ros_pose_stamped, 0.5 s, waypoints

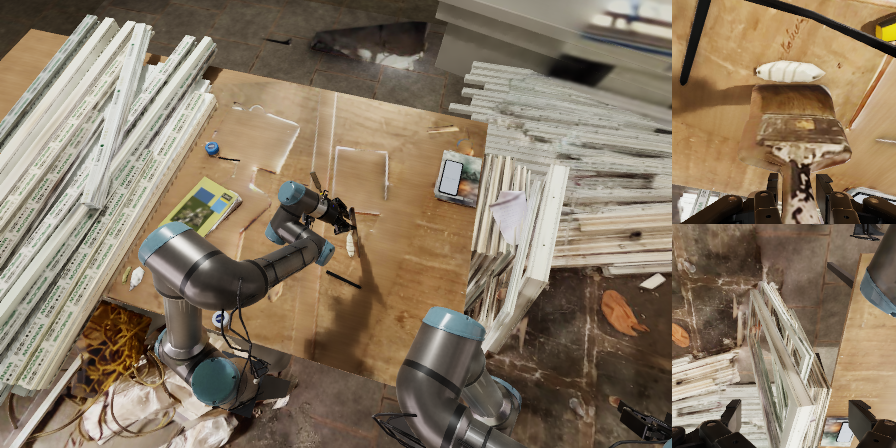R 197 -595 522, 48 1 -88, -1 100 0, 88. L 606 126 207, 22 -60 -77, 94 34 0, 35. Camera 60 33 1358, 41 11 -90, 27 -96 0
right_pose: {position: {x: 0.1972, y: -0.5946, z: 0.5216}, orientation: {x: -0.006, y: 0.968, z: 0.003, w: 0.249}}
right_gripper: {position: 0.0875}
left_pose: {position: {x: 0.6058, y: 0.1263, z: 0.2072}, orientation: {x: 0.542, y: 0.769, z: -0.194, w: 0.277}}
left_gripper: {position: 0.0345}

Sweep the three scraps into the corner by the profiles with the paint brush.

right_gripper: {position: 0.0876}
left_pose: {position: {x: 0.5899, y: 0.1673, z: 0.2087}, orientation: {x: 0.529, y: 0.779, z: -0.189, w: 0.280}}
left_gripper: {position: 0.0000}
